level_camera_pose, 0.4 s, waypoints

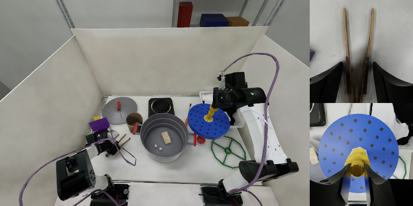R 320 530 441, 2 75 66, 100 0 -2, 23. L -285 850 349, 51 62 59, 77 -1 -64, 51. Camera 873, -2 76 65, 100 2 0
R580632360502575566600500498023 L429713337551562559577499436051

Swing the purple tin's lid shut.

R576626361499575567600500501000 L427700338550563560578498438052
